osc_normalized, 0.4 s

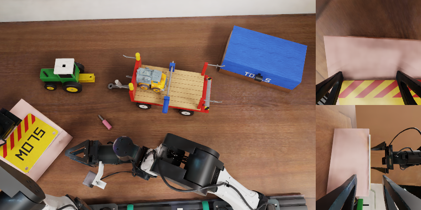R 179 281 105, 2 100 0, 0 0 100, 40. L 243 485 117, 10 16 -98, 83 -55 0, 84. Camera 23 28 898, 36 -2 -93, -4 -100 0

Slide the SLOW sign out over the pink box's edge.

[0.000, 0.000, 0.000, 0.000, 0.000, 0.000, 0.19, -0.030, -0.038, 0.000, -0.003, -0.002, 0.022, -0.70]
